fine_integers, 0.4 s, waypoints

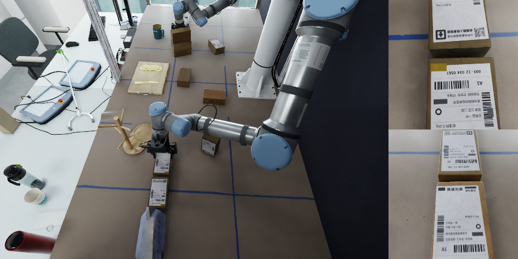R 567 -534 80, 0 -49 -87, -100 1 0, 88. L 575 642 54, 0 27 -96, 100 -1 -1, 87. Camera 408 1111 1003, 1 -57 -82, -100 -3 1
56677,-53395,8046,19249,-19380,5135,8780,57502,64168,5439,-20833,-20628,-2817,8734

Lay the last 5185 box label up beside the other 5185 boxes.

56683,-53393,8048,19255,-19385,5134,8778,57478,63784,7531,-20804,-20677,-2830,8780
